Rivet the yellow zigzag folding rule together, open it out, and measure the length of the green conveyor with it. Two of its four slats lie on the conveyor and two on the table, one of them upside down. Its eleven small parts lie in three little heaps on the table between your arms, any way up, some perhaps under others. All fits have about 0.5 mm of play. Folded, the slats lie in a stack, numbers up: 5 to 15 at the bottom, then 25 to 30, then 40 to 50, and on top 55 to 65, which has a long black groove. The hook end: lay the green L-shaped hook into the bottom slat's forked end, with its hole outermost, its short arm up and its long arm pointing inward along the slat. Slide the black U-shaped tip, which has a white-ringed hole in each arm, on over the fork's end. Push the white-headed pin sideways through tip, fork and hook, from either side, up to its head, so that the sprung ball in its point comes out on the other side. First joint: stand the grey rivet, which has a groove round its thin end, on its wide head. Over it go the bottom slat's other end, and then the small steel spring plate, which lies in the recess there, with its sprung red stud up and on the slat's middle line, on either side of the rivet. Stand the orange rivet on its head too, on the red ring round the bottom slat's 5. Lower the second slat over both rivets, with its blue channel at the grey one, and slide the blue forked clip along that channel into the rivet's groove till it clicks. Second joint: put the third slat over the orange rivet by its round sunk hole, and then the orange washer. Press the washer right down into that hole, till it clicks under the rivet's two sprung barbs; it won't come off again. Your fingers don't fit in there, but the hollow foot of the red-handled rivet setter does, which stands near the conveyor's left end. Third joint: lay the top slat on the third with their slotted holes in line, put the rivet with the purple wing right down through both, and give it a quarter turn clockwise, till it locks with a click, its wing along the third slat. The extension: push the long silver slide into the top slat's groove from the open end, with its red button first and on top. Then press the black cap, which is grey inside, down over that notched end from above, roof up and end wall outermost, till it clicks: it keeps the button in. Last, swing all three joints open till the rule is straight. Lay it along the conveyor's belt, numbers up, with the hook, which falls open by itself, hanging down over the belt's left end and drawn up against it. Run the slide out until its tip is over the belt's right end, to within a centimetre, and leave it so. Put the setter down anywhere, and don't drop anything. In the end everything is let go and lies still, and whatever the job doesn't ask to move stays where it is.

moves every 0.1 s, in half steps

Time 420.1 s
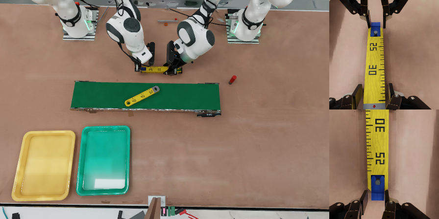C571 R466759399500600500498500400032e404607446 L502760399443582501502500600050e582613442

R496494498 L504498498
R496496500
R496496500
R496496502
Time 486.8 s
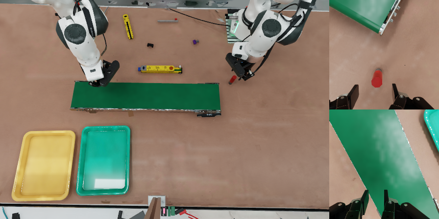C571 R427726361501600499454499411030e378597450 L599738378500600499453500588060e634593460

R496488490502494498500
R496488490
R496490490
R498490492
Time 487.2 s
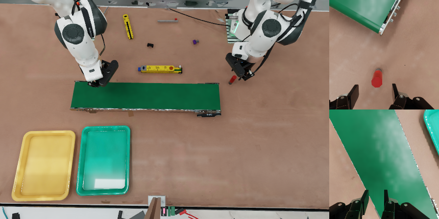C571 R426725360501600499456499410030e377597450 L599738378500600499453500588060e634593460

R502494494
R506496496
R508500498
R508502500
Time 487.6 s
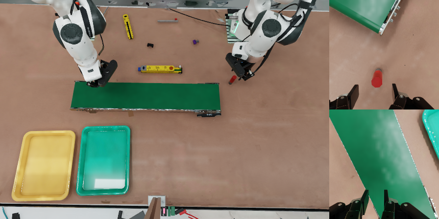C571 R426724360501600499456500410030e377597451 L599738378500600499453500588060e634593460

R508504500
R506504500
R506504500
R504504500
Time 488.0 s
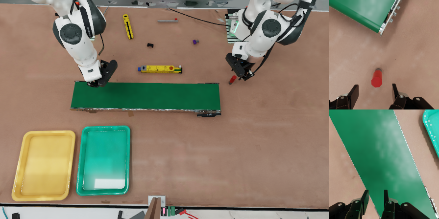C571 R426724360502600500456500410030e377597451 L599738378500600499453500588060e634593460

R504504498
R502506498
R502504498
R502506498
R502504498
R502504496
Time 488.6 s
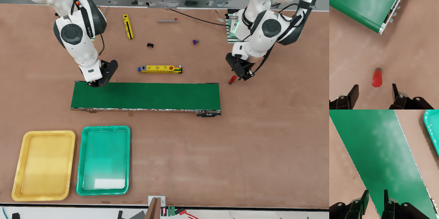C571 R427724360502600500456501410030e377597450 L599738378500600500453500588060e634593460

R500502496
R500502498
hold
hold
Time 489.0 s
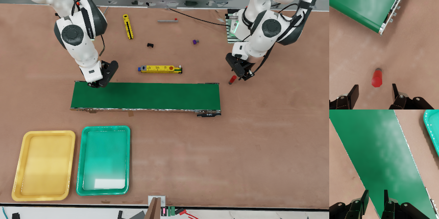C571 R427724360501600500456500410030e378597450 L599738378500600500453500588060e634593460

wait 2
L500514500500498500500
L498528500500496500500
L498540500
L498552500
L498548498
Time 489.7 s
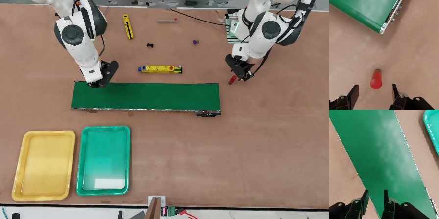C571 R427724360501600500456500410030e378597450 L599740378499600500450499587060e633594459

L500550500
L500546500
L500542498
L500534498
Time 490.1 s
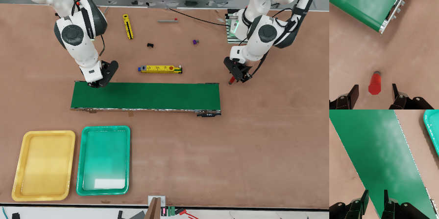C571 R427724360501600500456500410030e378597450 L599745379500600501450499586060e629594454

L502532498
L502532498
L502532498
L502532498
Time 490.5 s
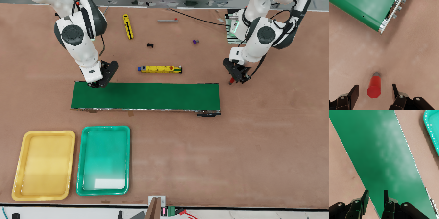C571 R427724360501600500456500410030e378597450 L599747379500600501449499586060e627594452

L502530498
L504526498
L504520498
L504518496
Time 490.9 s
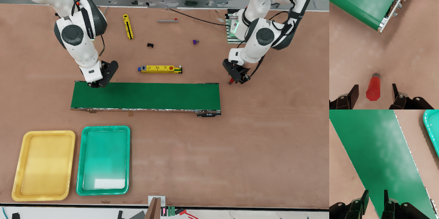C571 R427724360501600500456500410030e378597450 L599749379500600501450499586060e625595450

L502516496
L502514496
L504514500
L504512502
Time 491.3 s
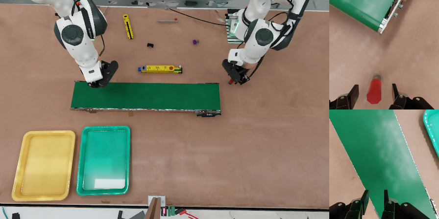C571 R427724360501600500456500410030e378597450 L598750378500600500451500587060e624595449

L504506502
L504502502
hold
L500496502
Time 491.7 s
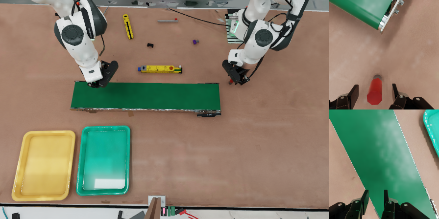C571 R427724360501600500456500410030e378597450 L599751378500600500451500587060e623595448

L500496502
L498496502
L498496502
L498496502
L498496502
L498496502
L498496502
L498496502
L498496502
L498496502
L498496502
L498496502
L498496502
L498496502
hold
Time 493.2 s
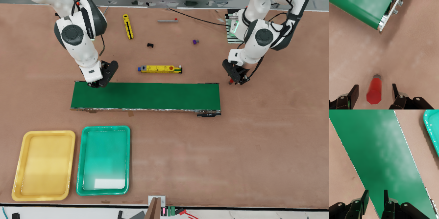C571 R427724360501600500456500410030e378597450 L599751378500600499451500587060e624595449

hold
hold
hold
hold
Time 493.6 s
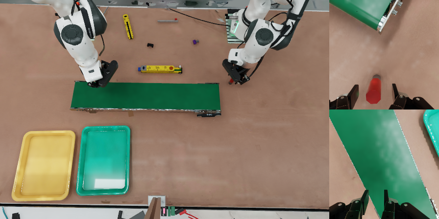C571 R427724360502600500456500410030e377597450 L599751379499600499451500587060e624595449

L502500500500500498460
L502500500500500498460
L502500500500500498460
L502500500500500498460
